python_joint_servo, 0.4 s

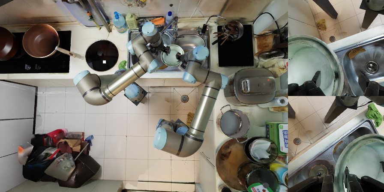R joints 111 -94 88 -88 -76 18, 374 100 382, -3 27 -96, -8 96 27, 20. L joints 74 -116 106 -90 -103 -36, 348 238 376, 10 -25 -96, -33 91 -27, 72. Camera 18 -5 1530, 1 12 -99, 65 -76 -9
right.servo_j([1.940, -1.644, 1.528, -1.536, -1.320, 0.308])
right.gripper.move(0.020)
left.servo_j([1.294, -2.029, 1.848, -1.569, -1.795, -0.634])
left.gripper.move(0.072)

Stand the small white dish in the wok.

right.gripper.move(0.001)
left.servo_j([1.293, -2.026, 1.844, -1.563, -1.794, -0.634])
left.gripper.move(0.013)
